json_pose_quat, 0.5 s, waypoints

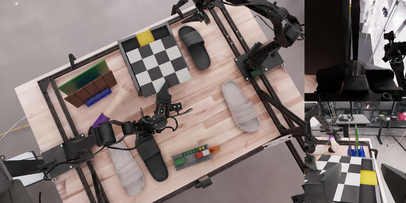R 263 -176 319, -4 96 -28, 100 4 0, 59. L 75 -30 144, 80 -60 2, 1 4 100, 5. Camera -164 170 1386, 16 -9 -98, -45 -89 1
{"right": {"position": [0.263, -0.176, 0.319], "rotation": [0.435, -0.553, -0.577, -0.415], "gripper": 0.059}, "left": {"position": [0.075, -0.030, 0.144], "rotation": [0.645, 0.619, 0.326, 0.308], "gripper": 0.005}}

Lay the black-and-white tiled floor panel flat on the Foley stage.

{"right": {"position": [0.259, -0.188, 0.294], "rotation": [0.407, -0.580, -0.583, -0.398], "gripper": 0.061}, "left": {"position": [0.079, -0.029, 0.133], "rotation": [0.645, 0.617, 0.328, 0.309], "gripper": 0.000}}
